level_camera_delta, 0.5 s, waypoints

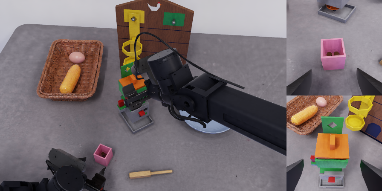R 3 540 486, -41 61 68, 86 0 52, 80. L -133 697 333, 38 55 75, 89 1 -46, 61. Camera 743, 0 77 64, 100 0 0

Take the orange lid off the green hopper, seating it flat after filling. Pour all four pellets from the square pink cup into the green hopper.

R491487514487500493501 L502498503504494496501
